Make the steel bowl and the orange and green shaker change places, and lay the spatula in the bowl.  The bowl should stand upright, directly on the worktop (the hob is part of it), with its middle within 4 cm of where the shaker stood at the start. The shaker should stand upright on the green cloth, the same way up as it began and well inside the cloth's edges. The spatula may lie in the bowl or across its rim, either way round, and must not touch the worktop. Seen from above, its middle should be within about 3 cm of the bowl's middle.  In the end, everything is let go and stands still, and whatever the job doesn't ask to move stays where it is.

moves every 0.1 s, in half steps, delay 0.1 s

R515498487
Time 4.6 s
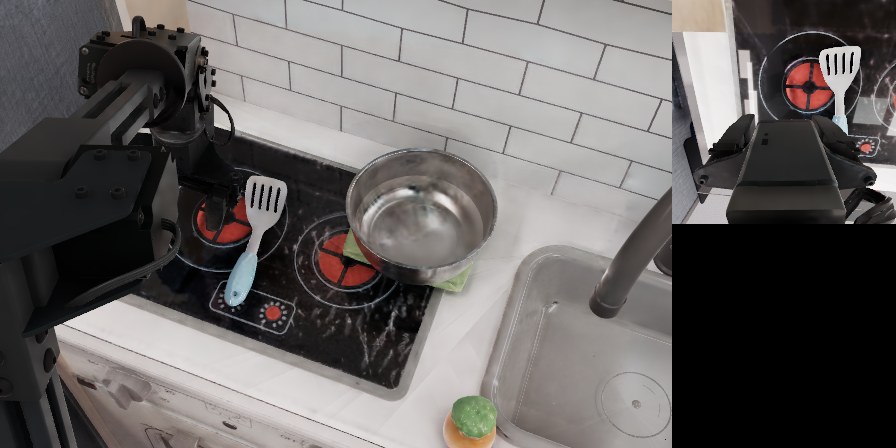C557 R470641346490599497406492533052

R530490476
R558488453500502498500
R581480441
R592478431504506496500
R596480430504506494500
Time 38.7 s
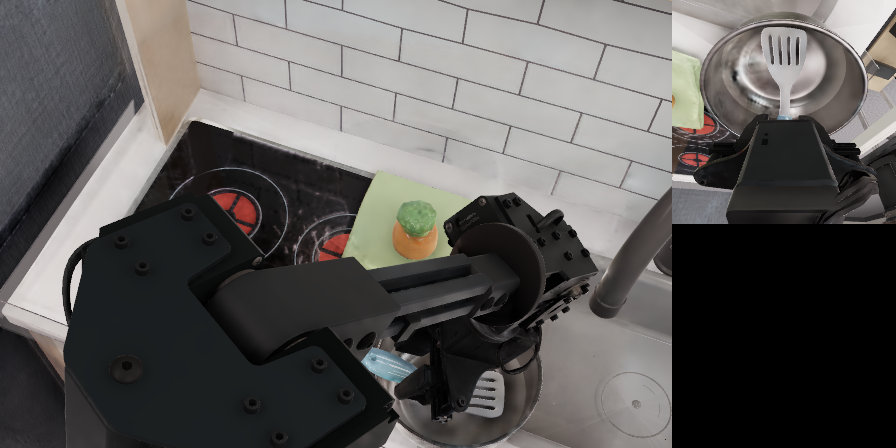C557 R513640308456590499503503600027

R497434516501500484500
R475422530501498464506
R459420539500496446506
R446428542502490446511
R443444535502490454508
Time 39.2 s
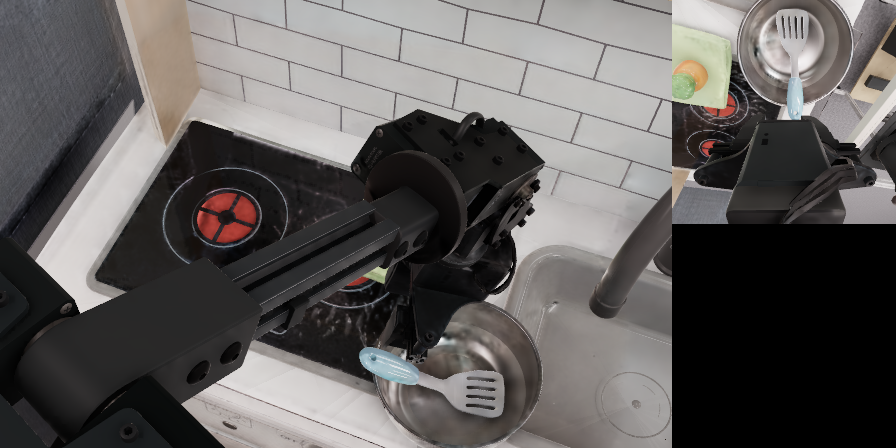C557 R510624313479598499508502600034

R454460526500492470500
R464472519501490486500
R481484508500496494500
R494490505
R498494502
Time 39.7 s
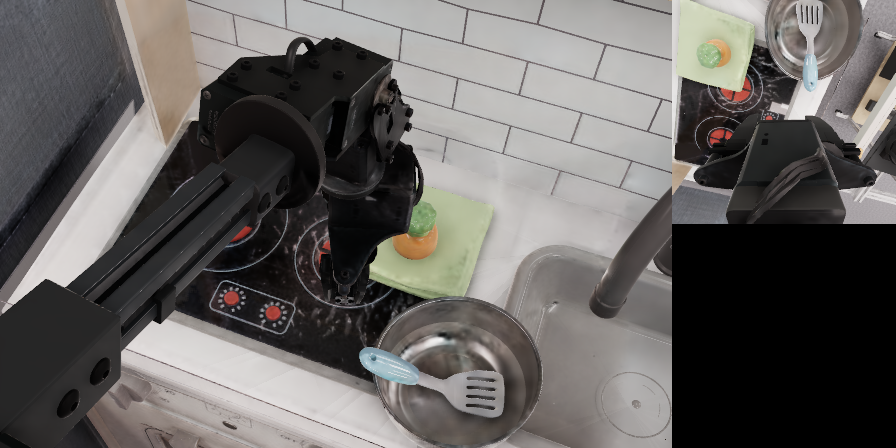C557 R502617318497600499504501600039

R498494500
R498494500
R498494502
R498496500
hold
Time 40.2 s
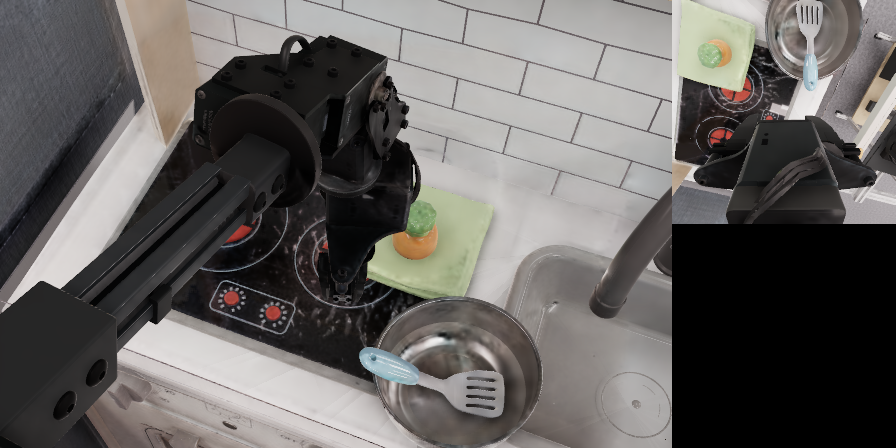C557 R502617318497600499504501600039

hold
hold
hold
hold
hold
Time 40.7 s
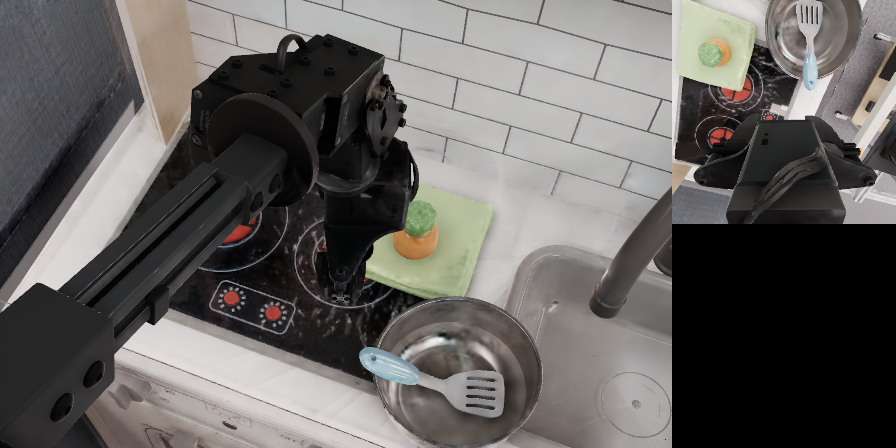C557 R501617318498600499504501600039

hold
hold
hold
hold
hold
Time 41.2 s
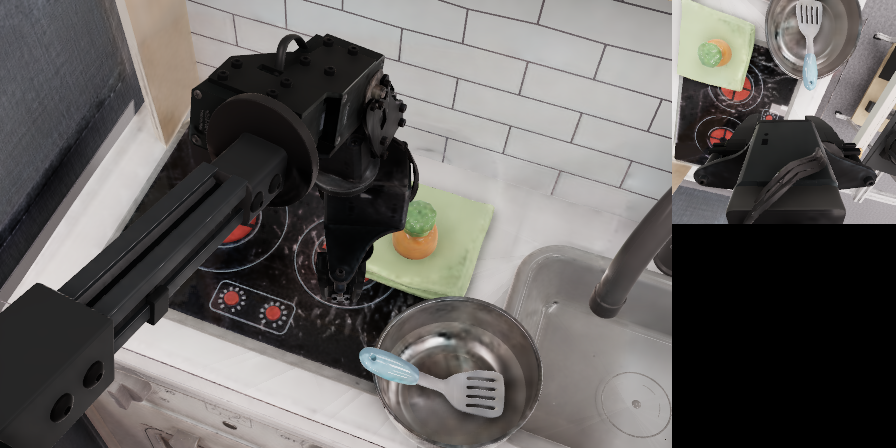C557 R502617318498600499504501600039

hold
hold
hold
hold
hold
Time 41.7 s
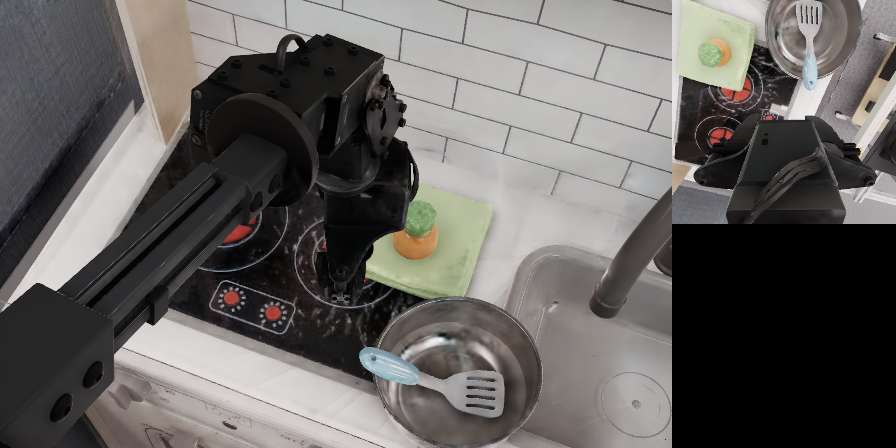C557 R502617318498600499504501600039

done
